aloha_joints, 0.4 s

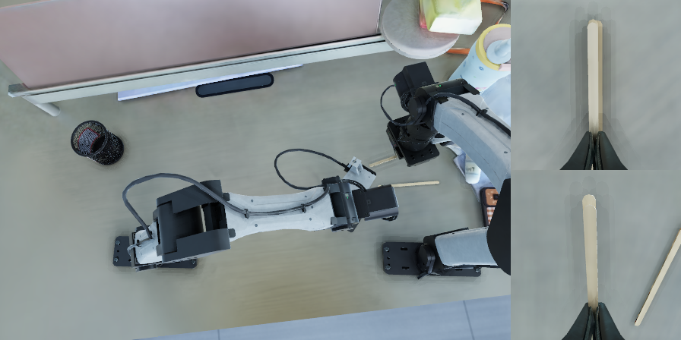R joints 14 90 55 -59 0 84, 229 -254 52, -8 -2 -100, -94 -34 8, 5. L joints -79 123 89 -47 -11 -46, 119 -115 24, 23 -12 -97, -53 -85 -2, 4. Camera -7 -7 860, 24 10 -97, 3 -100 -10
[-1.373, 2.140, 1.550, -0.812, -0.198, -0.797, 0.04, 0.239, 1.575, 0.954, -1.032, 0.003, 1.459, 0.05]

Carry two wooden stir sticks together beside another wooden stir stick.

[-1.375, 2.140, 1.535, -0.789, -0.199, -0.804, 0.00, 0.173, 1.426, 0.777, -0.949, -0.001, 1.632, 0.00]
